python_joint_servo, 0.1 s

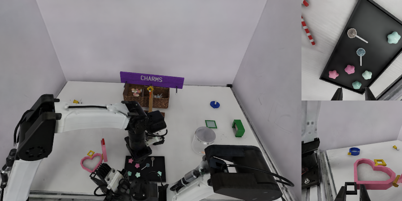R joints 89 126 60 63 24 -1, 78 155 141, 42 91 -4, 91 -42 4, 16. L joints -63 122 100 -66 1 -3, 189 29 74, -1 -2 -100, -86 -50 1, 28. Camera -163 -11 691, 75 0 -67, 2 -100 2
right.servo_j([1.554, 2.192, 1.046, 1.094, 0.417, -0.019])
right.gripper.move(0.016)
left.servo_j([-1.096, 2.137, 1.743, -1.158, 0.018, -0.057])
left.gripper.move(0.028)

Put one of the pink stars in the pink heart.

right.gripper.move(0.004)
left.servo_j([-1.090, 2.108, 1.710, -1.170, 0.009, -0.068])
